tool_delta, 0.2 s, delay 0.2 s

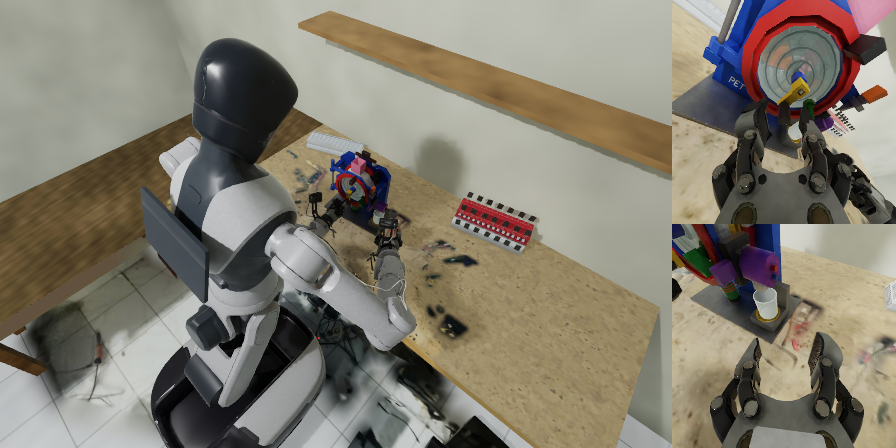R 218 1073 835, 12 32 94, 99 0 -12, 69. L 39 1031 964, 60 -2 80, 57 -69 -44, 39. Camera 1164, 0 77 63, 100 0 0

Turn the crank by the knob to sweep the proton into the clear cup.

R500500500500500500501 L500500507500500500493
